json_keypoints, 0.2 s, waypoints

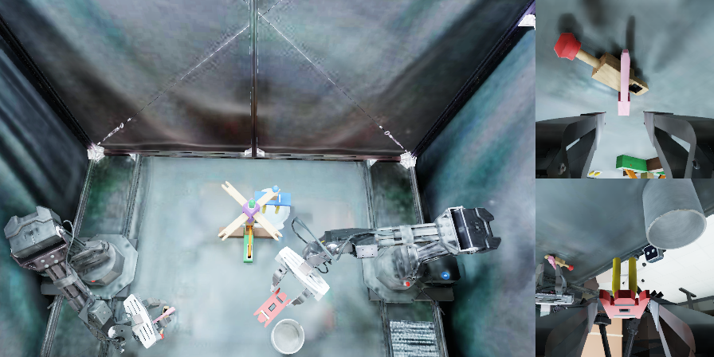R -116 -88 231, -47 47 -75, -71 -71 0, 43. L -136 249 44, 30 -44 -85, 80 60 -2, 37. Camera -253 -18 1228, 43 -3 -90, 1 -100 3
{"right": {"points": [-59.8, -144.5, 320.8, -93.9, -66.0, 230.9, -138.7, -110.8, 231.1]}, "left": {"points": [-172.5, 302.0, 145.9, -113.6, 266.1, 43.7, -159.2, 232.3, 45.0]}}

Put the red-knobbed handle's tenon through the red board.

{"right": {"points": [-58.8, -143.8, 320.7, -109.4, -81.2, 231.2, -123.4, -95.5, 231.3]}, "left": {"points": [-171.7, 300.1, 139.9, -112.7, 263.6, 38.0, -157.9, 230.4, 39.2]}}
